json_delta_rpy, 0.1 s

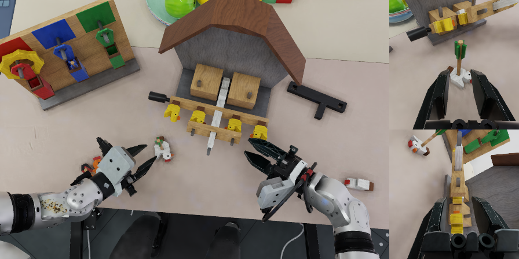R 284 -149 111, 52 81 -26, 53 -7 85, 32. L 265 57 74, 65 -63 -43, -69 -72 0, 28. Camera 141 -49 820, 24 2 -97, 7 -100 0

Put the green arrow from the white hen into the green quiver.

{"right": {"grip": 0.41}, "left": {"position": {"x": 4.1, "y": -3.5, "z": -2.5}, "grip": 0.35}}
